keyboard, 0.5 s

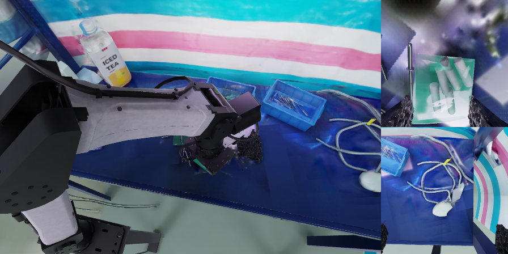R 395 256 141, 8 90 44, 98 2 -21, 94. L -8 552 183, -5 100 -1, 67 3 -74, 49. Camera 566, -9 89 46, 100 10 0

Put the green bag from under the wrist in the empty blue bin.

L> f1 z15
